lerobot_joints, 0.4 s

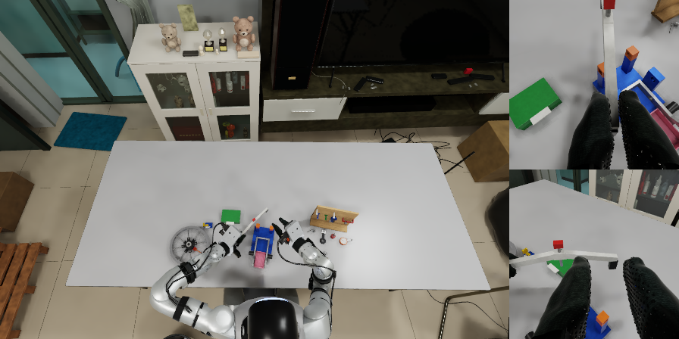R joints -29 -19 -14 -43 58 92 -8, 324 -51 243, 76 59 -26, 61 -79 0, 23. L joints -77 83 -93 -31 -92 15 9, 301 85 172, 61 -58 -54, -69 -73 0, 8. Camera 28 42 1169, 49 -1 -87, -1 -100 0
{"right_j1.pos": -29.4, "right_j2.pos": -19.4, "right_j3.pos": -13.8, "right_j4.pos": -42.9, "right_j5.pos": 57.7, "right_j6.pos": 92.0, "right_j7.pos": -7.6, "right_grip.pos": 30, "left_j1.pos": -76.5, "left_j2.pos": 82.8, "left_j3.pos": -92.9, "left_j4.pos": -31.3, "left_j5.pos": -92.1, "left_j6.pos": 14.8, "left_j7.pos": 9.5, "left_grip.pos": 10}

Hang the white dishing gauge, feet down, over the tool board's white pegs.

{"right_j1.pos": -29.0, "right_j2.pos": -22.7, "right_j3.pos": -12.6, "right_j4.pos": -40.0, "right_j5.pos": 65.6, "right_j6.pos": 88.1, "right_j7.pos": -14.0, "right_grip.pos": 30, "left_j1.pos": -82.0, "left_j2.pos": 73.9, "left_j3.pos": -88.4, "left_j4.pos": -26.5, "left_j5.pos": -96.4, "left_j6.pos": 20.9, "left_j7.pos": 8.7, "left_grip.pos": 0}
